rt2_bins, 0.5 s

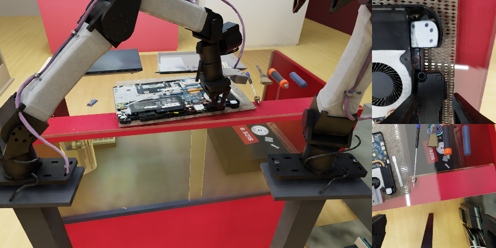R 277 -357 302, 47 -1 -88, -2 -100 0, 90. L 286 -136 30, 6 -23 -97, -97 -25 0, 32. Camera -414 3 417, 83 -5 -55, -5 -100 2

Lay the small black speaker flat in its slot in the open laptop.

0 128 128 128 128 128 128 0 120 152 183 129 128 127 1
